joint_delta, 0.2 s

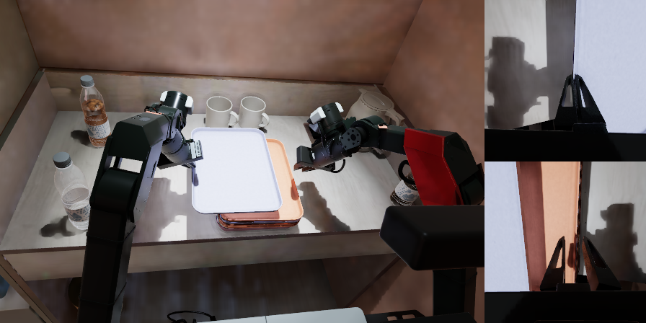R joints 24 127 -96 34 4 29, 423 -119 133, 40 25 -88, 0 -96 -27, 19. L joints -17 123 -92 34 -12 -22, 436 173 122, 37 -28 -89, 2 -95 31, 1. Camera -123 189 719, 68 -18 -71, -11 -98 14

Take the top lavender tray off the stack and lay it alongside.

R491521510479513497499 L500500500500500500499
